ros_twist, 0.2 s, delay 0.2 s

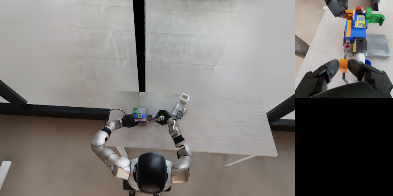R 356 -30 120, -15 76 -63, 99 15 -5, 13, tips -11 73 126, -11 94 124, -47 42 59. L 333 148 110, 39 3 -92, 8 -100 0, 15, tips 5 72 123, 6 94 129, 45 42 56. Camera -99 14 1254, 48 3 -88, 6 -100 1

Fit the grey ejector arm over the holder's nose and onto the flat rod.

right_twist: {linear: {x: -0.001, y: 0.005, z: 0.001}, angular: {x: 0.00, y: 0.00, z: 0.00}}
right_gripper: {position: 0.000}
right_thumb: {thumb_x: 0.000, thumb_y: 0.000, thumb_z: 0.000}
right_index: {index_x: 0.000, index_y: 0.000, index_z: 0.000}
right_middle: {middle_x: 0.000, middle_y: 0.000, middle_z: 0.000}
left_twist: {linear: {x: 0.000, y: 0.000, z: 0.000}, angular: {x: 0.00, y: 0.00, z: 0.00}}
left_gripper: {position: 0.000}
left_thumb: {thumb_x: 0.000, thumb_y: 0.000, thumb_z: 0.000}
left_index: {index_x: 0.000, index_y: 0.000, index_z: 0.000}
left_middle: {middle_x: 0.000, middle_y: 0.000, middle_z: 0.000}
